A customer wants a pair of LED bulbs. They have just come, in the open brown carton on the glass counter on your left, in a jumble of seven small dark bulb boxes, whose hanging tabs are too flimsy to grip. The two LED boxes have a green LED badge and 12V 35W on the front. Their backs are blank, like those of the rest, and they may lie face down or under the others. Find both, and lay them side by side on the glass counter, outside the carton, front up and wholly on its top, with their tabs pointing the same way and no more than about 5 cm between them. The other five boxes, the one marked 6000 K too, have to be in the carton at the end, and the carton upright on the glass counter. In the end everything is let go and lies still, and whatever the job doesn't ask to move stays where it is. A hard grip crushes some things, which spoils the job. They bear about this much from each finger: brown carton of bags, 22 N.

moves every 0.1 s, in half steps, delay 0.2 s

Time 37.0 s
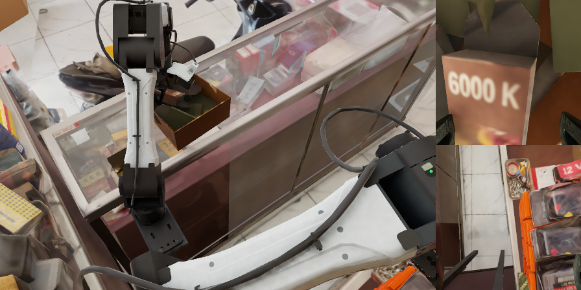C555 R567611294540588525554500416099 L459698431497597477471477407083

L499516513504500502500
L500516511
L499516508
L499516506
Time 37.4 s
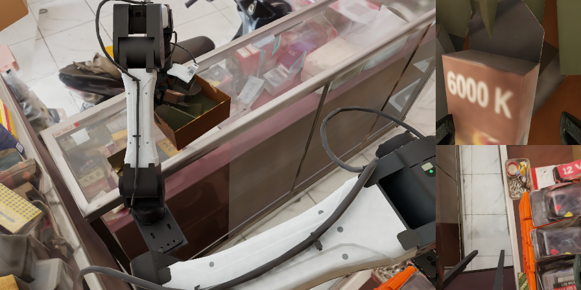C555 R567611294540588525554500416099 L459699432497598478472478407083

L499516506
L499516506
L499516506
L501514503
L500514500
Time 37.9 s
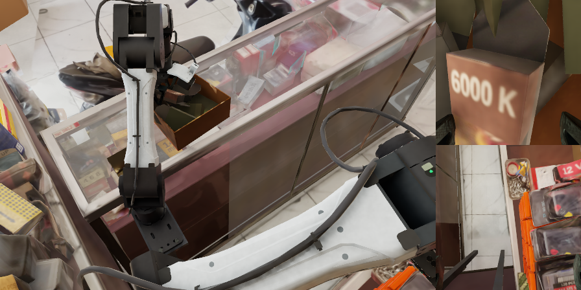C555 R567611294540588525554500416099 L459699432497598479472479406083

L500514500
L501514498
L500510500
hold
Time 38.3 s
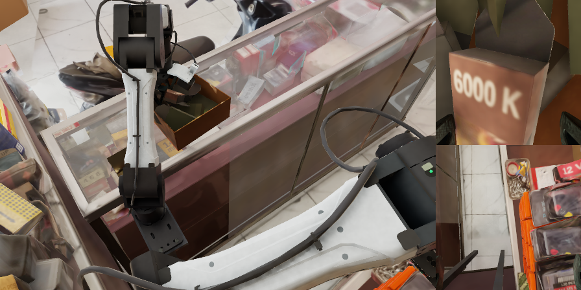C555 R567611294540588525554500416099 L459700432497598479471479406083

hold
L498498506
L498498504
L498498504
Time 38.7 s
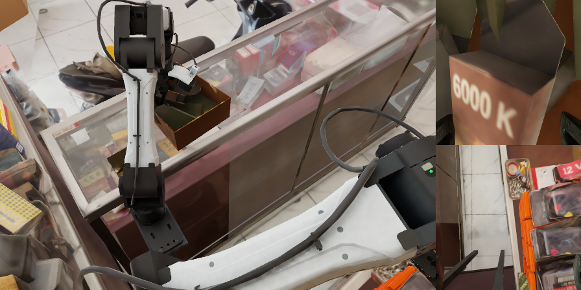C555 R567611294540588525554500416099 L459701432497598479471479407083

L498498504
L498498504
hold
hold
L500500500500500500461
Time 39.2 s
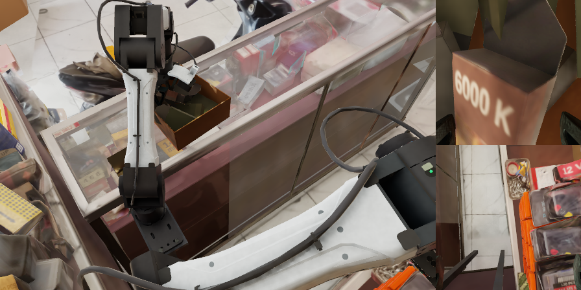C555 R567611294540588525554500416099 L459701433497598479471479406083

L500500500500500500461
L499500497498500499482
L501502494
L501502494
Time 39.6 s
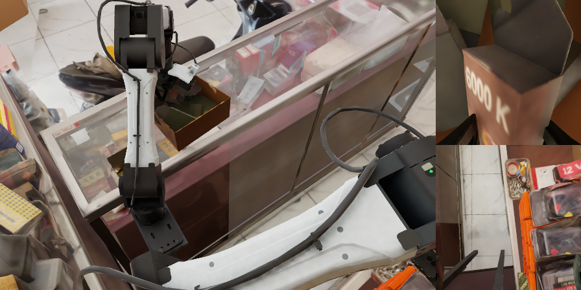C555 R567611294540588525554500416099 L459701434497598481471481406046

L501502494
L501502494
L500482504503500499500
L500464515506500501500
L499442517507500499500
L498426519509500500500
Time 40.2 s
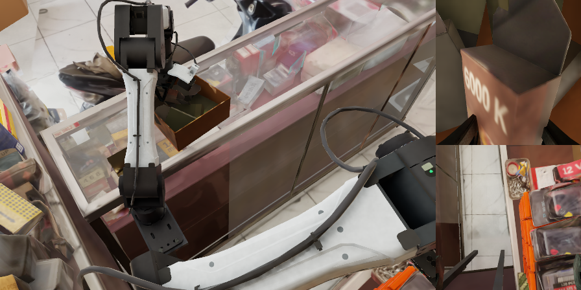C555 R567611294540588525554500416099 L459700434496598480471480406045

L497406512511498500500
L494386508515498500500
L494394493512498498500
L496410485509500500500
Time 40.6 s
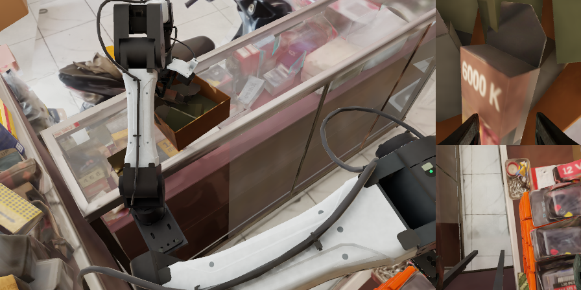C555 R567611294540588525554500416099 L459694432497597476471476407045

L500442491507500499500
L499468497506500501500
L500478500506500501500
L500478500506500501500
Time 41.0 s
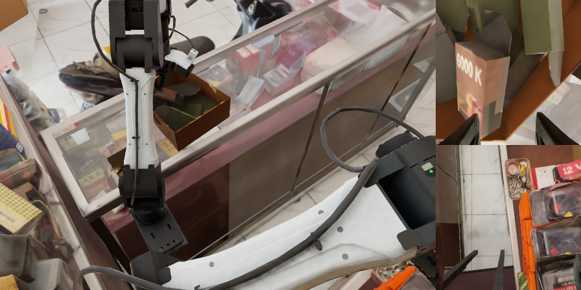C555 R567611294540588525554500416099 L459685430497597477471477407045

L498478499506500501500
L496478498506500501500
L496478498
L497478501506500501500
L498480504506500501500
L498490504
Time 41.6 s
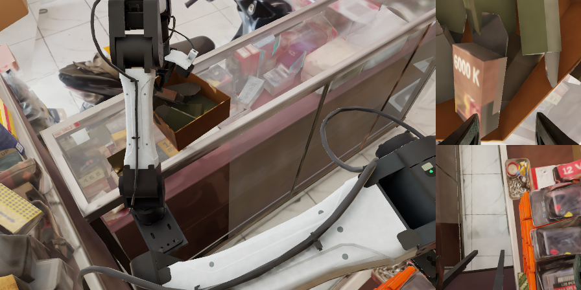C555 R567611294540588525554500416099 L459684430497597477471477407045

hold
hold
hold
L517506486495500502500
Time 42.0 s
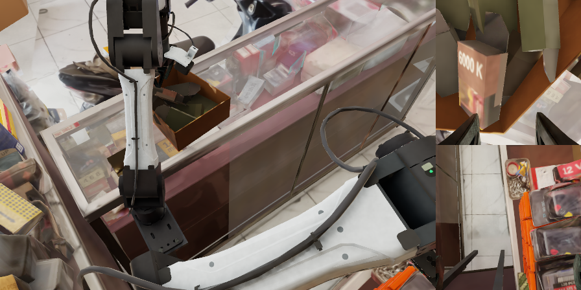C555 R567611294540588525554500416099 L459682430496598479471479407045

L534510471489500506500
L556522450479494513505
L577530433472488520505
L573538423470482524506
L561546426473476527500
